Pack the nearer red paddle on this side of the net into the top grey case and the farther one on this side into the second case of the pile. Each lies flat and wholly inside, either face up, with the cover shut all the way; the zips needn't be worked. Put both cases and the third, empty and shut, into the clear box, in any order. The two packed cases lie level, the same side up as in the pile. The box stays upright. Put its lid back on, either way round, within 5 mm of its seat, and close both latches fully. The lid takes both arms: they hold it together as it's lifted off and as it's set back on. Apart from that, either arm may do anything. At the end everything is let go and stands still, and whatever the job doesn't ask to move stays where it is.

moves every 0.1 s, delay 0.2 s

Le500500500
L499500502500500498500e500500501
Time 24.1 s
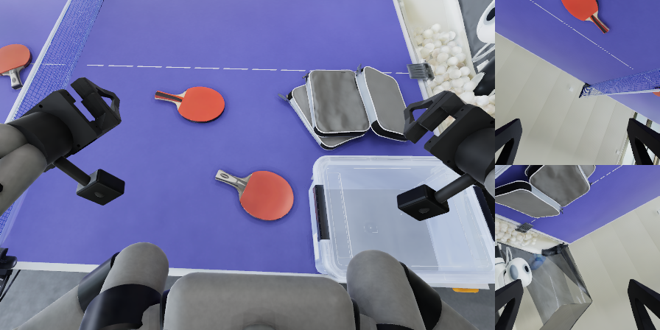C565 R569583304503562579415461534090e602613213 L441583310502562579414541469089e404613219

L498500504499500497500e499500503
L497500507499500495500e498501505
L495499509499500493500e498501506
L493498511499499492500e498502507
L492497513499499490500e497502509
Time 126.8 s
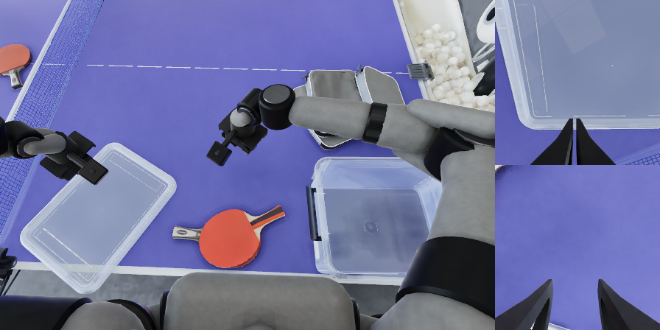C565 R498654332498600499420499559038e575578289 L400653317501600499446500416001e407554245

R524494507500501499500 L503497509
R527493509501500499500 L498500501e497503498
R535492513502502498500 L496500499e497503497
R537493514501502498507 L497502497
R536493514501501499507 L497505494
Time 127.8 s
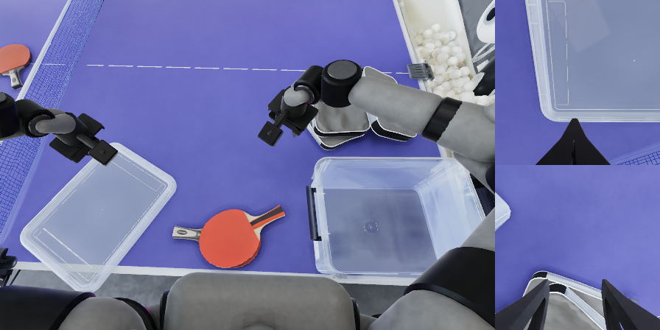C565 R528648342502600502421500562044e588570278 L405650325501600501446501416000e407555249

R534497514502501499507
R534498513
R535497514501502499500
R535497514
R533498513501502499500
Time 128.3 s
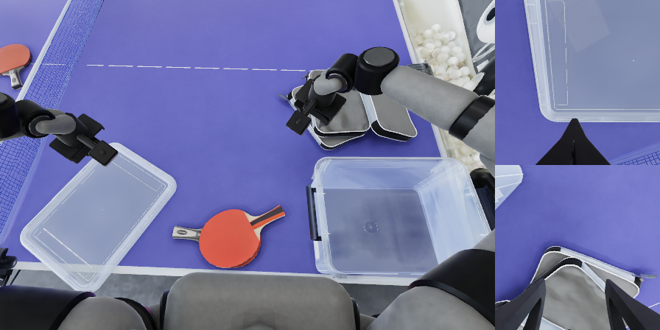C565 R544645349503600504423500563050e592569274 L405650325501600501447501415000e407555249

R534498513501502499507
R533498512501501499507
R532498512
R521500507
R516500505
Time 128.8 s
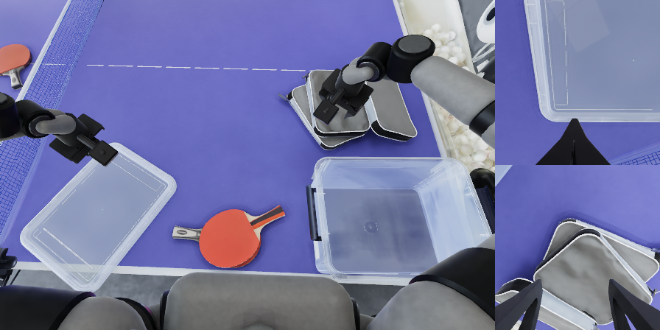C565 R561643355505600506424500565056e593569273 L405650325501600501447501416000e407555249

R515500505501500500500
R516499507
R512500504
R511500504500501499500
R509500503
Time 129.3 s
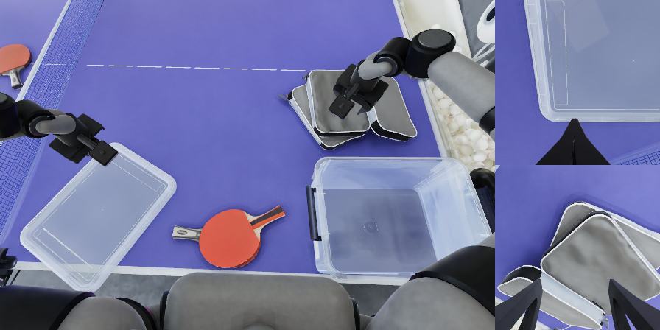C565 R569642358505600507424499566056e594570273 L405650325501600501447501415000e407555249

R509500502
R507501502
R507501502
R507501502
R504500501
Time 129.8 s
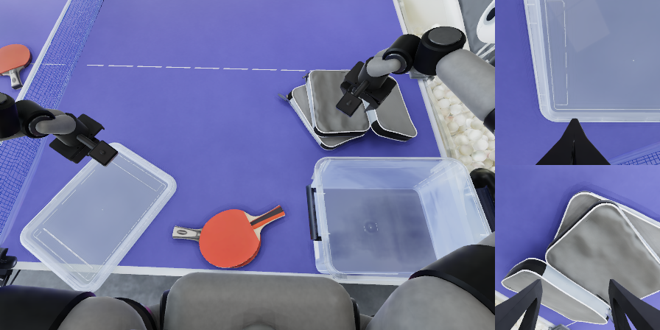C565 R573642359505600507425499566057e594570273 L405650325501600501447501415000e407555249

hold
hold
hold
R497515497496498495487
R495530494493496490487
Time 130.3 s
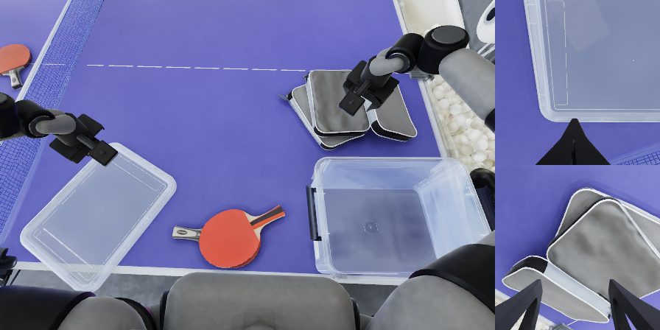C565 R574642360505600507425499566057e593572275 L405650325501600501447501415000e407555249

R491534493492496490492
R492535492491496490483
R495534493491496488483
R494531493492496489492
R491534492492496490486
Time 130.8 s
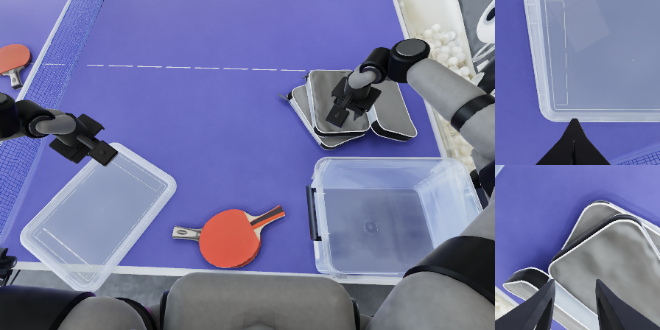C565 R572655358520598497422518561029e589577280 L405650325501600501447501415000e407555249

R493534493492496489485e475514518
R494531493492497490492e474511517
R492529496494497493494
R495525500497498495494
R497526496497498496500
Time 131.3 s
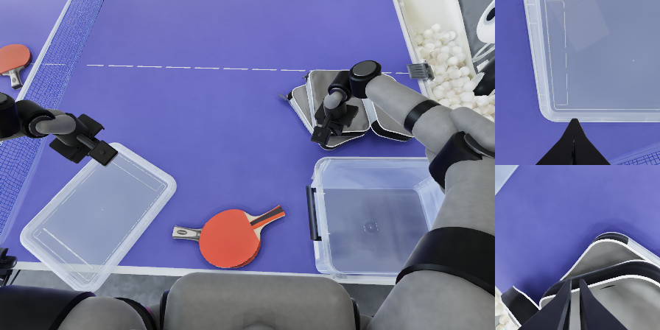C565 R569671354537592485424539552004e579584288 L405650325501600501447501415000e407555249

R498520495497499497500
R498515498e486503506
R500513500e487501505
R498511501
R496508501
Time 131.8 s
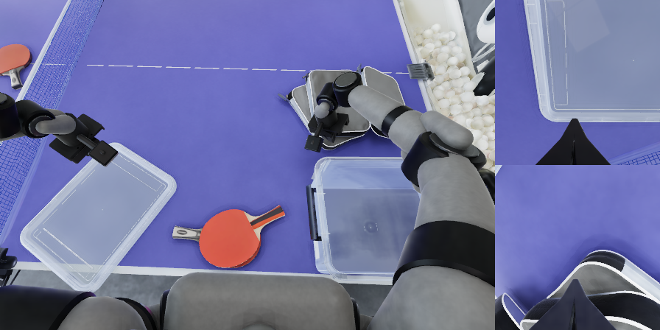C565 R569682353542589482425545549000e573590291 L405650325501600501447501415000e407555249

R498508501
R500508500
R500508500
R499510498
R499512497
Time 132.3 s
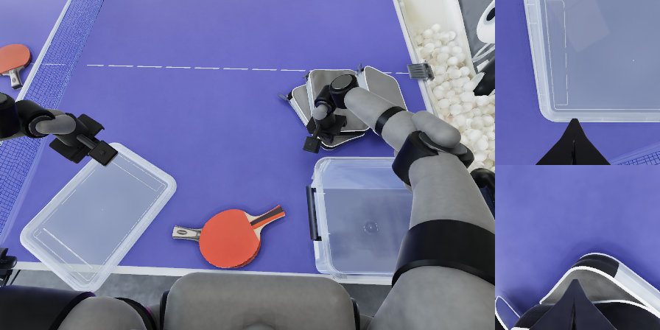C565 R568684355542589483425545549000e571591293 L405650325501600501447501415000e407555249

R499511496e494502502
R499510495e495501501
R499508494
R499509494
R499509494
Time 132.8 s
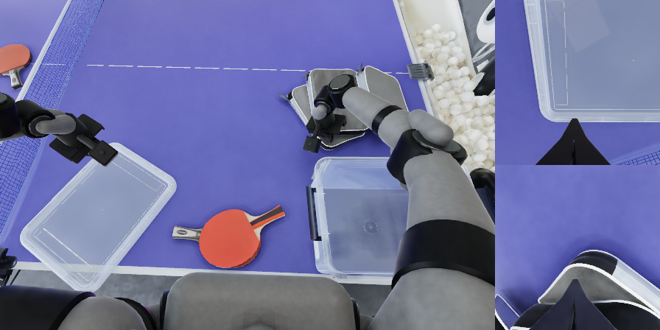C565 R568685356543589484425545549000e569591293 L405650325501600501447501415000e407555249

R499509494
R499509493
R499509494
R499508494
R499509494
R499508494
R499508494
R499508494
R493507495
R488506497500501501500
R481506499503507499500
R477506501506513498500
R470506501508514499500
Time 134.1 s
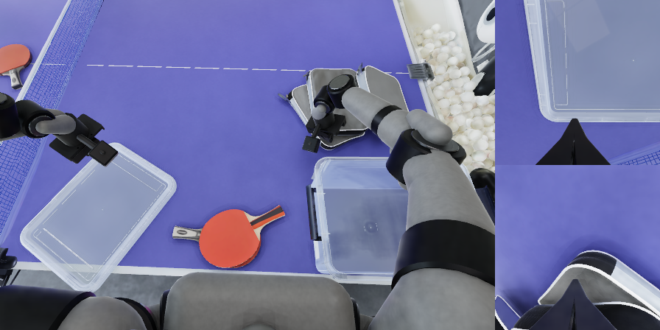C565 R568685356543589484428545552000e568591294 L405650325501600501447501415000e407555249

R470505502509515498500
R470503503510516498500
R467503503510515498500
R465504502510515499500e479502505
R465504502510515499500e476503506
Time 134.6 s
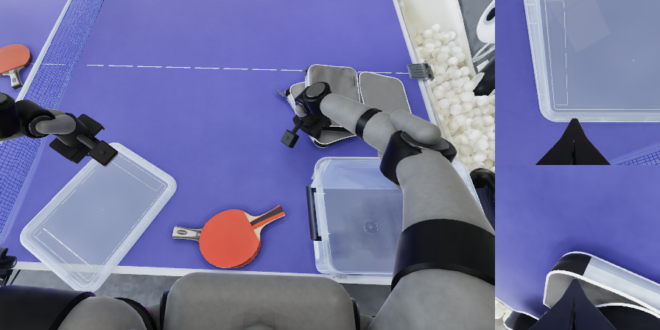C565 R557686360544589488448536577000e565592294 L405650325501600501447501415000e407555249

R462503504511515499500
R461504503511515499500
R463504502511515499500
R464502503511515499500
R463501503511514499500
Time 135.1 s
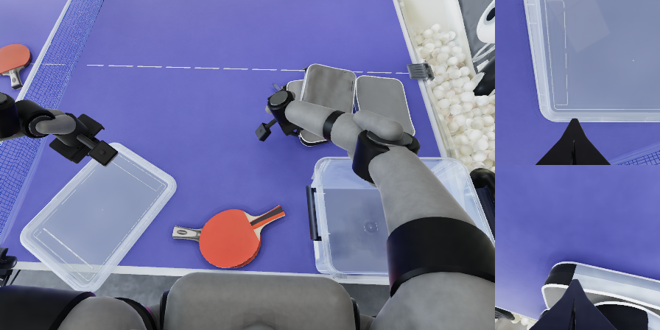C565 R540686362544589493473521594000e554595297 L405650325501600501447501415000e407555249

R460501502511513499500
R469501501508508500500
R468501499507507501500
R469500500510509500500e464503495
R471501499508507500500
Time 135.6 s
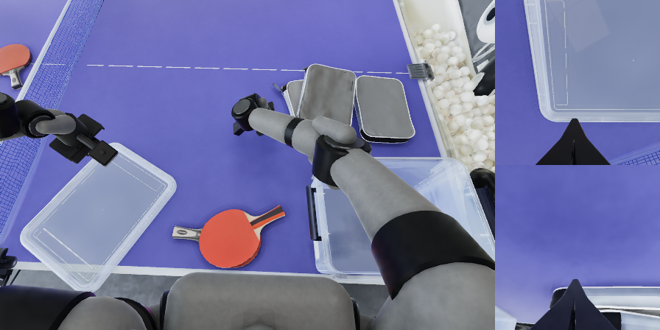C565 R522687364545589499496504600000e536600297 L405650325501600501447501415000e407555249

R462500496507504502500
R462500496508505502500
R470501496507504501500
R466501492506501502500
R465500491507501502500
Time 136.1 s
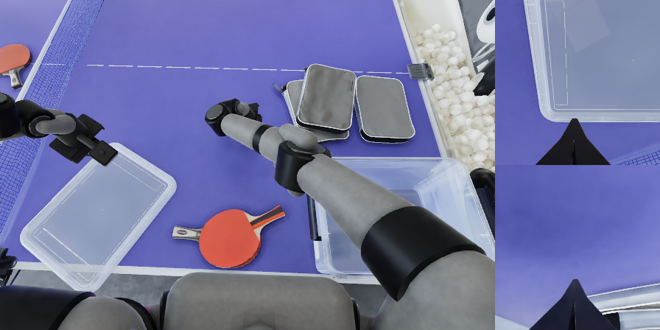C565 R509687364545589505506491599000e522601295 L405650325501600501447501415000e407555249

R475500494505501501500
R480500493503500501500
R483500493503499501500e501510497
R482501492503499501500e503512497
R482502491503499501500
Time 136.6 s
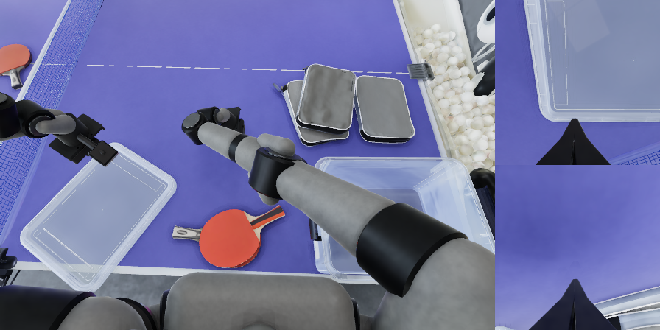C565 R496687362543589513507482598000e513602292 L405650325501600501447501415000e407555249

R490502493
R496501496
R501481499500499501500
R503462499499498502500
R516455502498496503514
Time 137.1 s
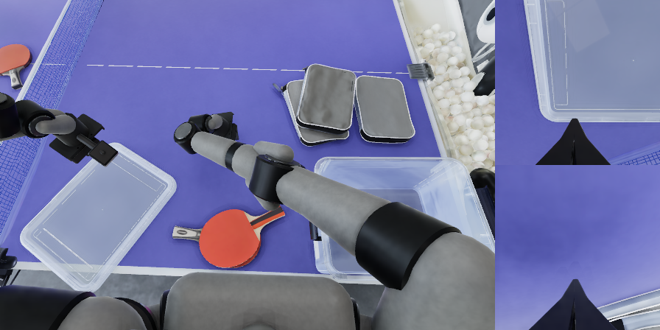C565 R490687359542589516505480598000e515604292 L405650325501600501447501415000e407555249

R526459503497494504509
R534467499494491505515
R536470498493489506506e562467508
R536470498493489507513e560466502
R535467501495488508510
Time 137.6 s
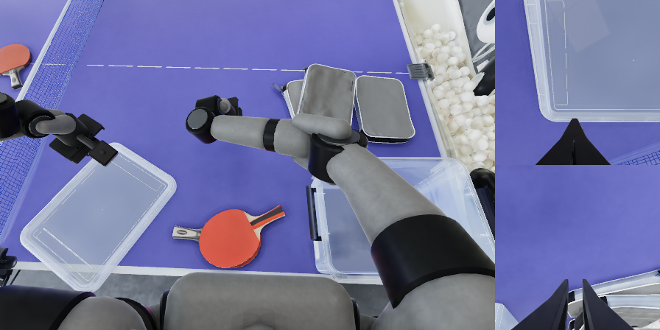C565 R497667355529595513491489599015e542593297 L405650325501600501447501415000e407555249

R533467499494488508515
R534470497494489508510
R533471496493489508514
R532471495493488508509
R533471494492488508514e537475479
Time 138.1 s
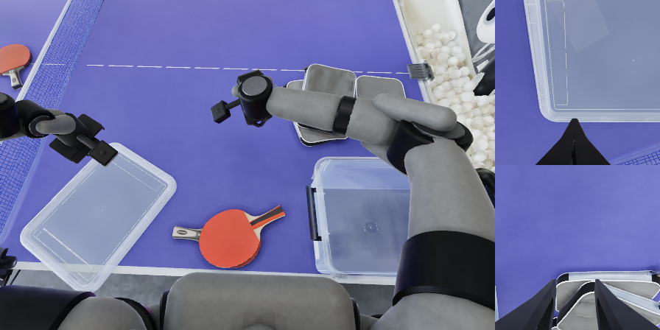C565 R509653354512599509471495596035e566581294 L405650325501600501447501415000e407555249

R532471492492488507510e532474478
R521480498497494504506
R508492500
R498501496
R497502496
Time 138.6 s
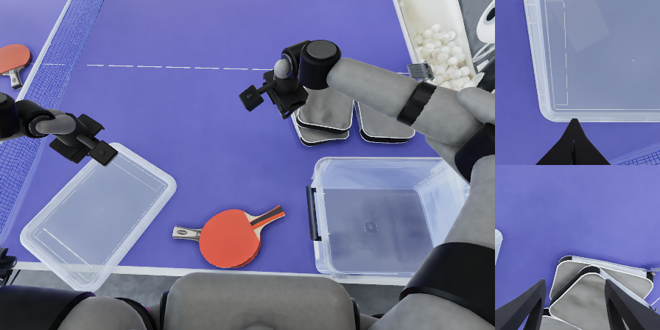C565 R522640353501600502455498589050e581573285 L405650325501600501447501415000e407555249

R499502497
R499502497
R499501497
R499500498
hold
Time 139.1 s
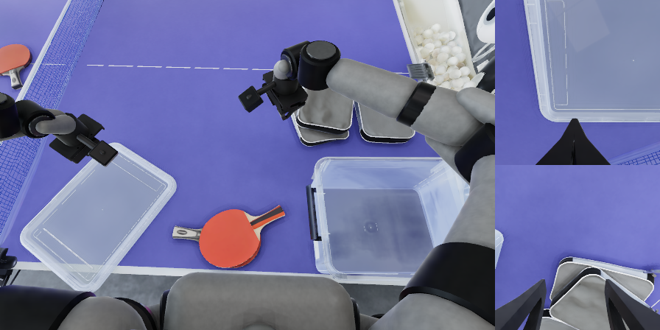C565 R521640352500600502455499589050e581573285 L405650325501600501447501415000e407555249

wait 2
R510511504497495496491
R519523507495490492491
R520524507496491492494
R519524506496491492490
R520524509495488491491e486501508
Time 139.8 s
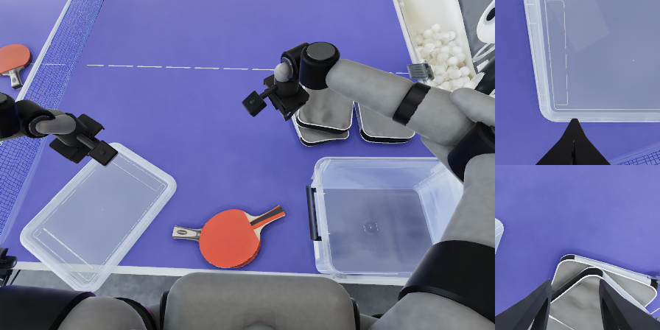C565 R525646353506600497448505585040e580574286 L405650325501600501447501415000e407555249

R518521507496490492495e485498507
R517520508497490492491
R516519512497488492491
R515518510497491493495
R518523506495491492491
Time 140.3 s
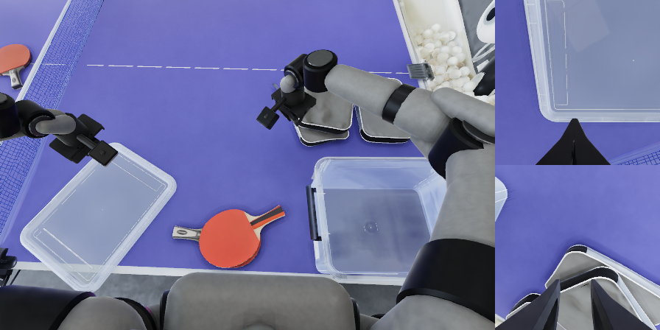C565 R535658357522597492434521572020e574577290 L405650325501600501447501415000e407555249

R521525508495488490490e478508510
R516521507496490492495e478504508
R513521508497490493491
R514522511497489493491
R512523507497492495500
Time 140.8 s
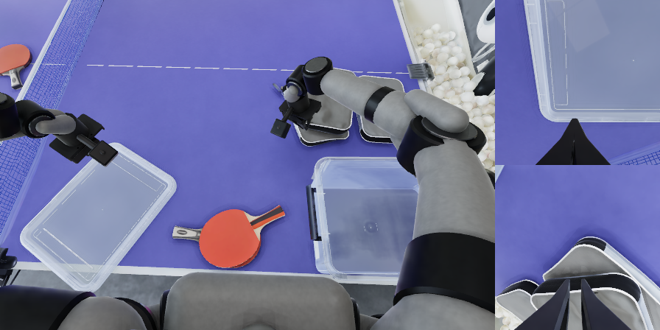C565 R545669359537592488428536559006e567582294 L405650325501600501447501415000e407555249

R505524501498496497500
R500521502e484509504
R498519502500498500500e484507503
R500515502
R499510502
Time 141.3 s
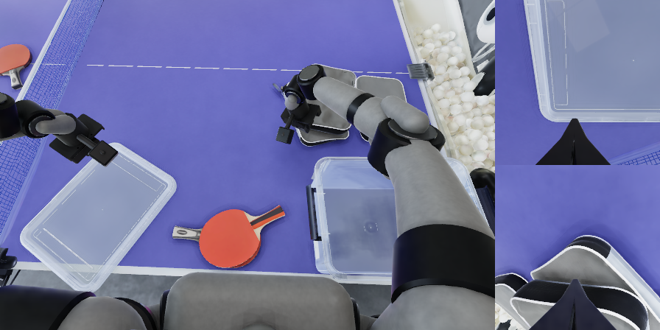C565 R549679361544589489426543552000e559588297 L405650325501600501447501415000e407555249

R499509501
R500508501
R500508501
R500508501
R500508501
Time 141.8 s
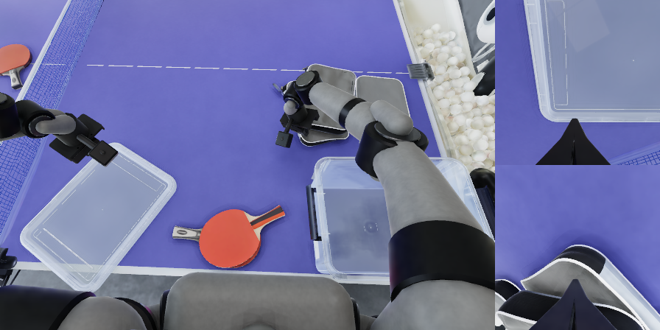C565 R549685361544589489426543551000e556591297 L405650325501600501447501415000e407555249

R500508500
R499506500
R499505499
R500505499
R500505499
